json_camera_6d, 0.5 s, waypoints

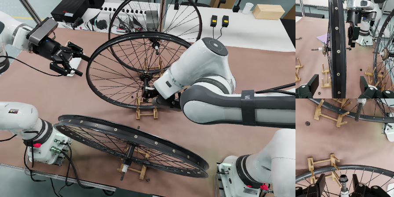R 11 9 613, -45 38 81, -89 -21 -40, 54. L -254 -126 561, 82 42 38, -16 81 -56, 79. Camera 839, 0 -49 -87
{"right": {"position": [0.011, 0.009, 0.613], "rotation": [-0.017, 0.901, -0.433, -0.895, -0.207, -0.396], "gripper": 0.054}, "left": {"position": [-0.254, -0.126, 0.561], "rotation": [0.543, -0.405, -0.736, -0.160, 0.810, -0.564], "gripper": 0.079}}

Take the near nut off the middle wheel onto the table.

{"right": {"position": [-0.002, 0.013, 0.626], "rotation": [0.004, 0.903, -0.429, -0.886, -0.196, -0.420], "gripper": 0.054}, "left": {"position": [-0.243, -0.122, 0.566], "rotation": [0.547, -0.401, -0.735, -0.135, 0.824, -0.550], "gripper": 0.078}}
